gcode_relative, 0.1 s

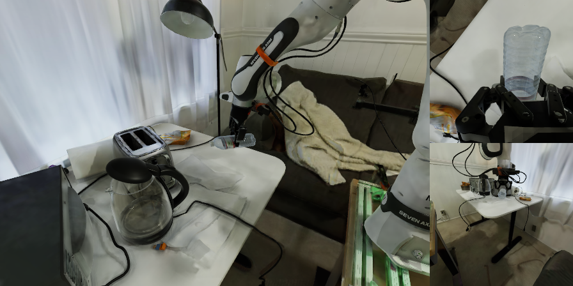R 557 -143 102, 9 10 -99, -71 71 1, 58. Camera 223 560 552, 45 -73 -51, -85 -52 0

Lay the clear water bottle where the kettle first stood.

G91 G1 X-6.7 Y13.0 Z3.0 A0.0 B-0.1 C2.1 S18.6
